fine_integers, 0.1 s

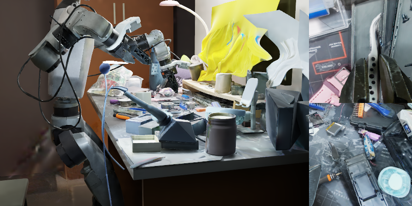R 165 -289 199, 75 30 -59, 35 -94 -2, 82. L 388 96 53, 33 -8 -94, -20 -98 1, 9. Camera -53 -1341 273, 23 96 -18, 97 -24 -1
16474,-28853,19870,-26050,-4540,-13247,8220,38782,9631,5277,30383,-2969,5309,878

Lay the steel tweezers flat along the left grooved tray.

16468,-28858,19876,-26055,-4543,-13248,8220,38728,9602,5081,30422,-2996,5248,0
